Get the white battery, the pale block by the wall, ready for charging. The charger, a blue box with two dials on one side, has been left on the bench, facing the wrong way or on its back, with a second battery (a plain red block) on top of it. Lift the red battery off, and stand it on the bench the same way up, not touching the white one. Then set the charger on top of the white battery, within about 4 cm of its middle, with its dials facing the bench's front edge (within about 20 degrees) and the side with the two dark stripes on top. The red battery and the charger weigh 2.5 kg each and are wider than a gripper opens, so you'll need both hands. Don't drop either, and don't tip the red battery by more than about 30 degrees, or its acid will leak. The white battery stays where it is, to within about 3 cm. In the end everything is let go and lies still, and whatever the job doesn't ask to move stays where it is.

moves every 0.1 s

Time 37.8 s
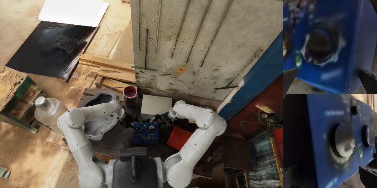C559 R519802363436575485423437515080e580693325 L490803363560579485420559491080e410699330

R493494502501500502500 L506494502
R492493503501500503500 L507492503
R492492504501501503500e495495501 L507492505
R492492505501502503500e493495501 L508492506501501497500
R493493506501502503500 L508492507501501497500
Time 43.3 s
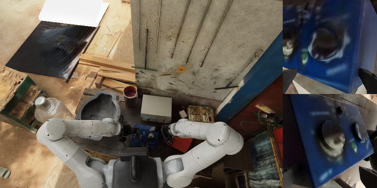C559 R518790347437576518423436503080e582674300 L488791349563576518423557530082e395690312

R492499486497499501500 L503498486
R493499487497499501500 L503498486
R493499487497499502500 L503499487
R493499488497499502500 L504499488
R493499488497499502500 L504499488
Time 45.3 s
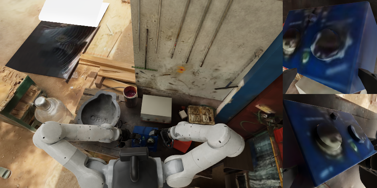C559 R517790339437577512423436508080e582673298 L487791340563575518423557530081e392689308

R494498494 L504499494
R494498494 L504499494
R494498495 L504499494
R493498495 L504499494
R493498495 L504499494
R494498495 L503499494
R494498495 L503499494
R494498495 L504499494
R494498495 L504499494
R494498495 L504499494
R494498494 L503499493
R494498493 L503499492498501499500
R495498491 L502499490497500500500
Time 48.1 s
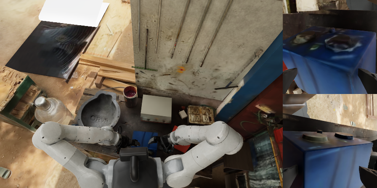C559 R515794324435576495425437519080e582674300 L486795325561580500421560516080e391689307

R495504494496501502500 L502504494497500499500
R495505496497501502500 L502504496497500499500
R495506497498501502500 L502505497
R498509496 L502508497499501499500
R500500500 L500500500500500500500
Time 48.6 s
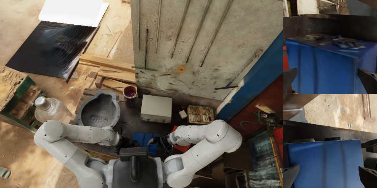C559 R514795323433574492427436523079e582676303 L486797323561579497422561513080e392691310

R500500500 L500500500500500500500
hold
hold
hold
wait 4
R502498503500503498500 L498497500501503503500
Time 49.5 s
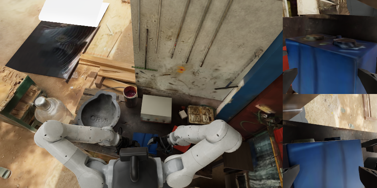C559 R514794323433574493427437524079e581675303 L486797323560580496421560515080e393690310

R503497507500506495500 L496493499501507505500
R505496511500507492500 L495490500503510507500
R506495512499507490500 L493490501504512509500
R505496509499505492500 L495492500503509507500
R505498510499506492500 L496494501504509507500
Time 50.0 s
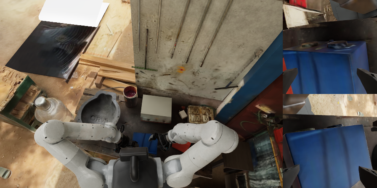C559 R516793328443582499423447536079e574669300 L483793322549587490418549530080e398683308

R506499512498510490500 L495495499504512508500
R505499509499507492500 L497496500504509506500
R505501508500507491500 L498499500505509506500
R506502511499510489500 L497501498505512508500
R505502507500507492500 L498501498503509506500
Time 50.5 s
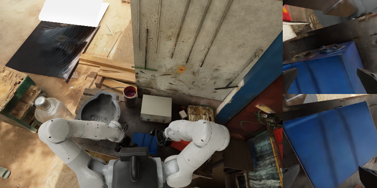C559 R519793333457590503423461551079e563664300 L481793321536593489421537548080e404678309

R505503507500506493500 L499502500504508505500
R505504508499508492500 L498503499505509506500
R505504507499508492500 L498503498504509506500
R503502506500504495500 L498502498502506504500
R502502506499503496500 L499502499503505503500
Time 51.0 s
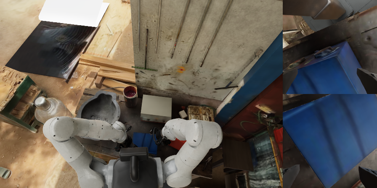C559 R521794336467594507426469560079e557662301 L481794321528596490425528559080e410675311

R503503507497506495500 L498502499504506504500
R504503508497506495500 L499502497504507504500
R503503507498504496500e495501506 L499502498503506503500
R503502506499504496500 L499502499503505503500
R502502506498504497500 L498501499503505503500
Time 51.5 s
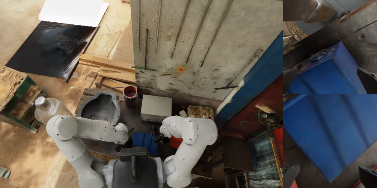C559 R522795339475597505431478569079e553662303 L480795321521598494430519569080e414674312

R502502506498503497500 L499501498503505502500
R501502505498503497500 L498501499503504502500
R501502504498503497500 L499501499502504502500
R502502505499503497500 L499500499502504502500
R502501505499503497500 L499500499502504502500
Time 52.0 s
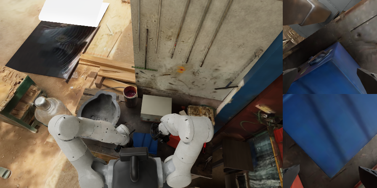C559 R523796341480598503434484574079e550662305 L480795320518598497435514574080e416673312

R501501505498503497500 L498501499503504502500
R501501505499502498500 L498501499502503502500
R502502505499502498500 L499500499502503502500
R502502504498503498500 L498500500503504502500
R501501505498503498500 L498500499503504502500
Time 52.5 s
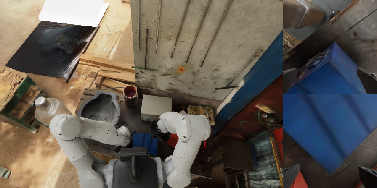C559 R524797342484599500438489578079e548663307 L479796320515599500439509579080e418672312

R501501505498503497500 L499500499502504502500
R501501504499503498500 L499500499502503502500
R500501503
hold
hold
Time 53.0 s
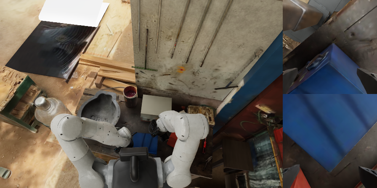C559 R524797344486599500440492580079e547664309 L479796320513599501441506581080e420671312

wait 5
R499506499 L501505501501500499500
R499512499 L502510502502500499500
R499512498 L501510500
R498511497499499500500 L501510500501499499500
R497511498 L502510503502499498500
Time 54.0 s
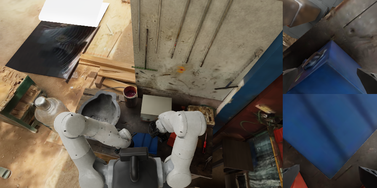C559 R524802343486599499440492580079e546666313 L480800321515599505441505581080e421673315

R498511498 L501511500501500499500
R498510498 L501510500501500499500
R498510498 L501509500501499499500
R498507499 L501506500
R498506498 L501506500501500500500
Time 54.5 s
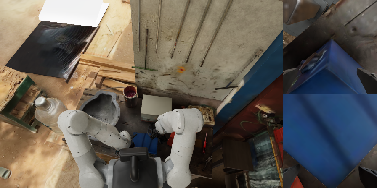C559 R523806343486599499440492580079e545669317 L481804322517598508440504580080e423676319

R498505499501499500500 L502506502502500499500
R498506498 L502506501
R498506496 L501506500501500499500
R498505496 L501505502
R498504496 L500505500501500499500
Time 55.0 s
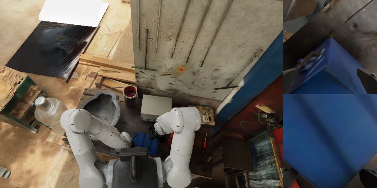C559 R522809342486599500439492579079e544670319 L482806323519598511440503580080e425678322

R498504497 L501504501
R498505497 L501505500501499500500
R498504497 L501505501
R499503498 L501503499
R499503498 L501502501501500499500
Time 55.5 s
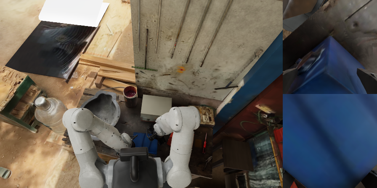C559 R521810341486599500439492579079e543671321 L483808323519597513440502580080e426680323

R498503498 L502503502
R498504498 L501505500501500499500
R498504498 L501505501
R498504498 L500504500501500500500
R498503498 L501504501
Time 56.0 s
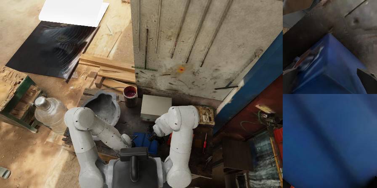C559 R520812341486599500439492579079e542672322 L483809324521597515440500580080e427681325

R498503498 L501503500
R499501499500500500493 L500502501501500499493
R500500499500500500493 L500501501501500499493
R500500499499500500486 L499501499499500500486
R500501498499500500486 L500500499499500500486
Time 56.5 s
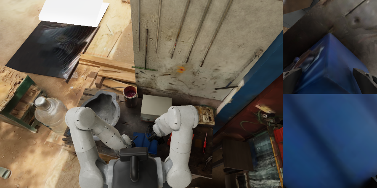C559 R520812341486599500439491579068e542673322 L484810323521596515440501580067e428682326

R501501496499500500486 L500500500500500500486
R500501496499500500486 L500500501500500500486
R500501496499499500486 L501500502500500500486
R499501495499499500486 L501500502501499500486
R499501495499500500493 L502499503501499499486
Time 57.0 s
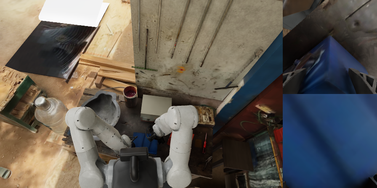C559 R520813342487599501439491579064e542673322 L483810323520597515440500580056e428682326

R499501495499500500493 L503499503501500499486
R498500495499499501493 L503499504501500499486
R498500495 L503499504501500499493
R498501494 L503499504501500499493
R498501494 L503499504501500499493
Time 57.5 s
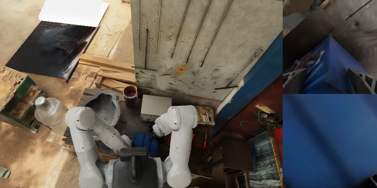C559 R521813342487599501439491579063e542673322 L483810323520597515439500580055e428682326

R498500494 L503499504
R498500494 L503499503
R498500494 L503499503
R498501494 L503499504
R498501494 L503499504
R498500494 L503499503
R498500494 L503499503
R498500494 L503499504
R498501494 L503499504
R498501494 L503499503
R498500494 L503499503
R498500494 L503499504
R496500495 L504499505
R494499496499499502490 L505498505
R493499495499499503490 L507497507502500498490
R491499494499499503490 L509496509503500497490
R489497493498499503490 L511493511503500496490
R488495492498498504490 L512491512503500495490
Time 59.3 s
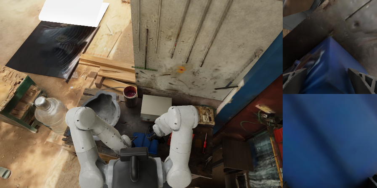C559 R521812342487599501439491579063e542673322 L483810323520597515439500580055e428681325

R488491494498498504490 L514486515504500495490
R487488495498498505490 L515482518504500495490
R487491494498499505490 L515484517504500495490
R488491496498499504490 L516484519505500495490
R489488498498499504490 L517481520504500495490
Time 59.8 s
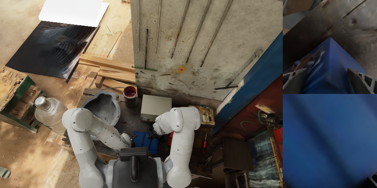C559 R521809343487599500439491579062e543670320 L483807324520597515440500580054e426679323

R489486501499499505490 L517478523505500495490
R489486502499499505490 L518478525505500495490
R489489500499499504490 L518481522505500495490
R488488500499499504490 L517480522505500494490
R489487500498499505490 L517478522504501494490
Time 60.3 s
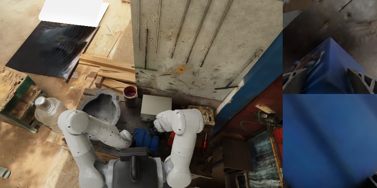C559 R522803346487599500440492580062e545667315 L484801327520597514440500580053e423676318

R489485502499499505490 L517477524505501495490
R489485502499499504490 L517476524505500495490e498490487
R489485502499499504490 L517476523504500495490
R489485502499499505490 L517476523505500495490
R489486502499499505490 L517477523505500494490
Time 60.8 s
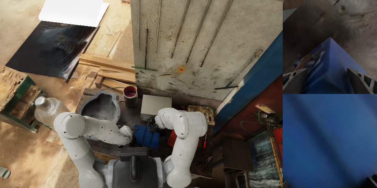C559 R523797349487599501441492580062e547665311 L485795331520597514441500581053e421672314

R488486500499499505490 L517477521505500494490
R488485500499499504490 L516476521505500495490
R488484501499499504490 L517474520504500495490
R488484501500499505490 L517474520504500495490
R489483501500499505490 L517473520505500494490
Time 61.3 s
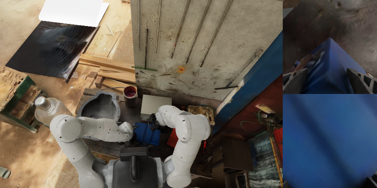C559 R524790352487599501441492581061e548663307 L485789334519597514442500581052e419670310

R489483501499499505490 L517473520505500494490
R488484502499499505490 L516473520504500494490
R488486501500499505490 L516476519504500495490
R489486501500499504490 L517476518505500494490
R489484501499499504490 L517474518504500494490
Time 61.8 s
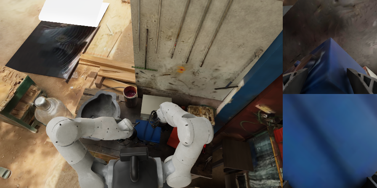C559 R526784354487599501442492581061e549661302 L486783336520597514443500582052e417668306

R488484501500499505490 L517473518504500495490
R489484502500499505490 L517473519505499495490
R489483502500498505490 L517473518504499494490
R488483502500499505490 L517472518504500494490
R488483502500499505490 L516472517504500494490
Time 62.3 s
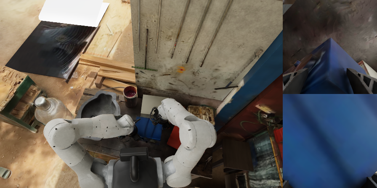C559 R527778356487599501442492581061e550660299 L488776339520597514443500582051e416667303

R488486501500499505490 L516475516504500494490
R489487503500499505490 L517477518504500494490e502496494
R490487505500498505490 L518476520504500494490e504496495
R489487508500498505490 L518476522504499495490
R489487508500498505490 L518476521504499495490
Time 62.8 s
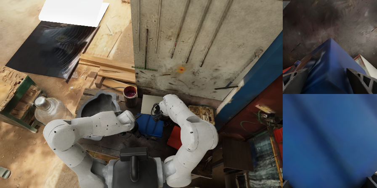C559 R529772360487599502442491581061e552660297 L489771342520597514443500582051e417665301

R489487506500499505490 L518476520504500495490
R489487506500499505490 L518475520504500494490
R489487506500499505490 L518476519504500494490
R490490508500499505490 L519479521504500494490
R490493510499498505490 L520482522503500494490
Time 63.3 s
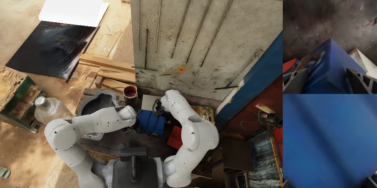C559 R531767365487599502443491582061e552660298 L491766348520597515443499582051e419665302

R489494511499498505490 L520483523503500495490e511497502
R489495511500498505490 L519483522503500495490e513496500
R488494511500498505490 L519482522503500494490
R488494512500498505490 L520482523503500494490
R489495512500498505490 L520483522503500494490
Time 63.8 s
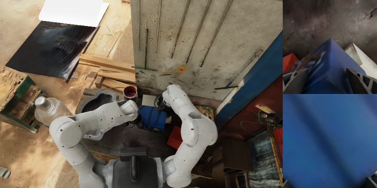C559 R533765372487599502443491582060e553662303 L494764355520597514444499583050e423665304

R487496506500498505490 L519484517503500494490e510496498
R487497506500498505490 L519485517503501494490e512496498
R487497510500498505490 L519485520504501494490
R488497513501498505490 L520485523504500494490
R488498512500498505490 L521486522503500494490
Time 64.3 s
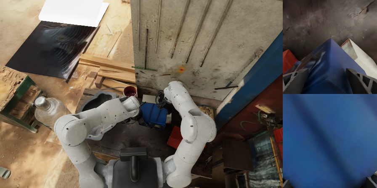C559 R535765378487599502443491582060e553664307 L496764361520597515444499583050e428665306

R488498512500498505490 L521486521503501494490
R487498513500498505490 L521486522503501494490e514499502
R487498512500498505490 L521486521502501494490e516498501
R486497510500498505490 L520486519503500494490
R486497511500498505490 L520485519504500493490
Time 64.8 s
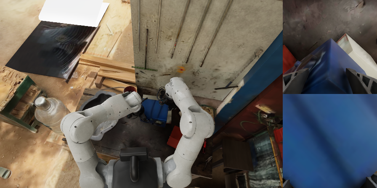C559 R538765384487599502443491582060e554667312 L498764367520597514444499583050e434666309

R486498511500498505490 L521486519503501493490
R486498513501498505490 L521486521503501494490e513501503
R485498513500498505490 L521486520502501494490e516500502
R485497514500498505490 L521486521503501494490
R485497515501498505490e504508510 L521486522504501494490
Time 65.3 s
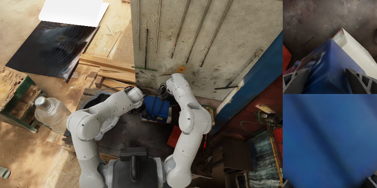C559 R540765391487599502444491582060e554670317 L500764374520597514444499583049e439667312

R485498513501498505490e504508509 L522486520503501494490
R483498510501498505490 L521486516502501494490e513501501
R483498511500497505490 L521487516502501494490e515500500
R484498513501497506490 L521487518503501493490
R484499514501498506490 L522488520503502493490
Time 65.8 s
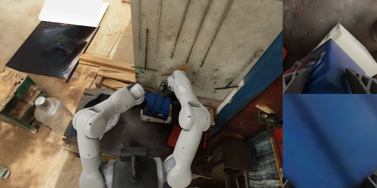C559 R542766397487599502444491582060e555674322 L502764381520597514444499583048e444670315

R484500513501498505490 L522489519503502494490
R483500514501497505490 L522489519503501494490e516504503
R482500514500497505490 L522489518502501494490e517504502
R481499509500497506490 L520488513503501494490
R481501508501498506490 L519490513503501494490
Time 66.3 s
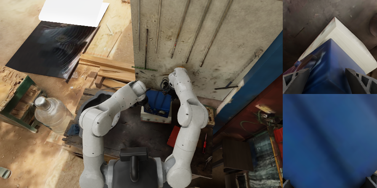C559 R544767403487599502444491582060e555678326 L504766386520597514444499583048e449672317

R483504509501498505490 L520494513502502494490
R484505511501498505490 L520496515502502494490
R483503508501498505490 L519493512502501494490e509504503
R485504504501498504490 L516495508502501495490e508502500
R487505503501498504490 L512497506502501496490
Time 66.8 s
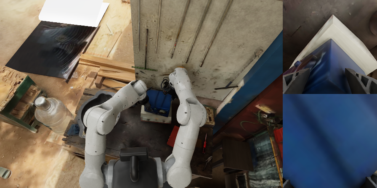C559 R546771406487599502444491583059e555682329 L505770389520597514444500583047e452675320

R490504502501499503490 L510498504502501497490
R494503501500499502490 L507498503501500497490
R496501501500499501490 L505499502500500498490
R497501500 L502500501
R495499499500499501522 L502500500500500499533
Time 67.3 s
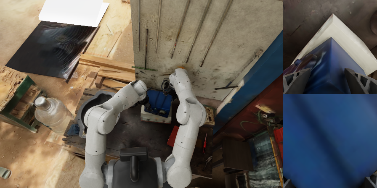C559 R547774406488599501444492583062e555683330 L506771390521597514444500583050e453676321

R494498500500499501523 L502500500500500500534
R500500500500500500514 L500500500500500500524
R500500500500500500500 L500500500500500500505
hold
hold
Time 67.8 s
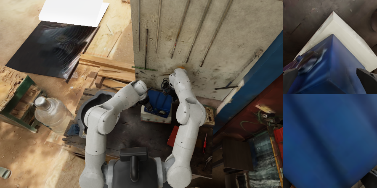C559 R546774406487599501444492582079e555683330 L507771390522597514445500583078e453676321

hold
R501495500 L497495498
R501490501 L494490497
R501488502 L495490496
R500487501 L496489496
R500486500 L496487496
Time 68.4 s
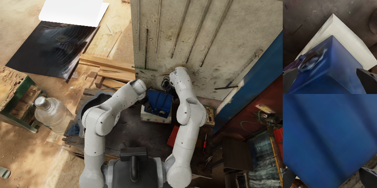C559 R546769406487599500444492583079e555682330 L505766389521597515445500583078e452673318

R501484501 L496486498
R501484502 L496486497
R501484502 L496486497e504492490
R500488501 L497489497e507493491
R501488501 L496489499
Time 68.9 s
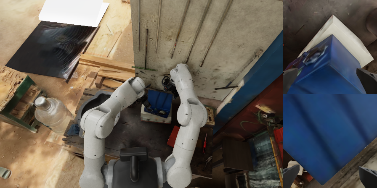C559 R546763406487599501444492583079e555681328 L503759388521597514445500583078e452670315

R501486500 L497488499
R501484501 L497486499
R500484501 L498485499
R500490501 L499490499e506496493
R500496501 L499496500e506498495
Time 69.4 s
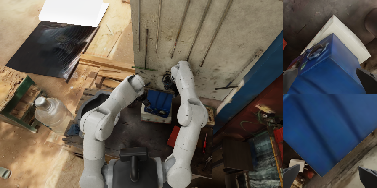C559 R547757407487599501444492583079e555680327 L503754387522597514445500583078e452669312

L498500501
hold
hold
hold
hold
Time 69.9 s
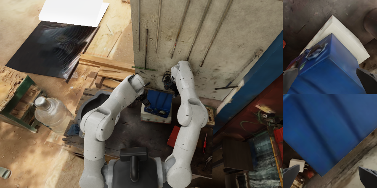C559 R547757407487599501444492583079e555680327 L503754388521597515445500583078e453668312

hold
hold
hold
hold
hold
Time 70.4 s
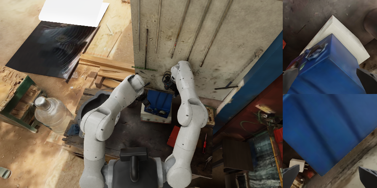C559 R547757407487599501444492583079e555680327 L502754388521597514445500583078e453668312

hold
hold
hold
hold
hold
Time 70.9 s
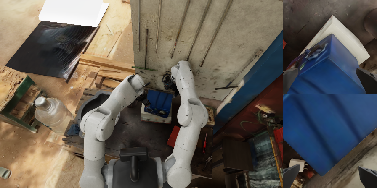C559 R547757407487599501444492583079e555680327 L502754388521597514445500583078e453668312

done
